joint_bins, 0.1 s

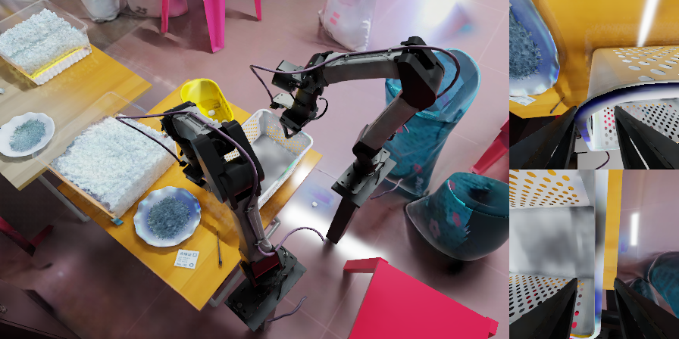R joints 14 77 48 -54 -5 12, 225 -154 98, 11 13 -99, 6 -99 -12, 48. L joints -14 109 80 -76 9 -15, 272 135 92, -29 -8 -95, 4 -100 7, 48. Camera -156 429 961, 36 -39 -84, -74 -68 0

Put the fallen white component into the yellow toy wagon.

128 127 130 126 128 128 139 128 128 130 126 128 128 140
